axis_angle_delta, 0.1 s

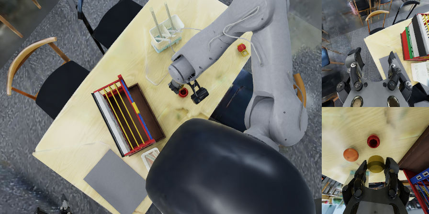R 297 -273 107, 0 0 -100, 23 97 0, 51. L 378 355 300, 80 -34 -50, -40 -92 0, 72. Camera 196 -3 1179, 10 -13 -99, -80 -60 0

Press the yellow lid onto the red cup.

right position: 0.5 -0.7 -1.4; rotation: 0.20 -0.07 -0.98 2.0; gripper: 1.1
left rotation: -0.81 -0.45 -0.37 0.1; gripper: 7.2
